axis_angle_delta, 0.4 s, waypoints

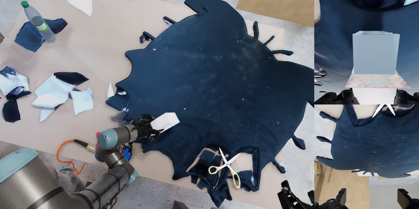R 373 -370 417, 84 -1 -54, 1 100 0, 87. L 466 137 134, 55 -58 -60, 71 70 -2, 57. Camera 274 149 1055, 30 4 -95, 34 -94 7

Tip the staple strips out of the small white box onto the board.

left position: -0.4 0.5 0.0; rotation: -0.73 -0.67 0.14 3.1; gripper: 1.7
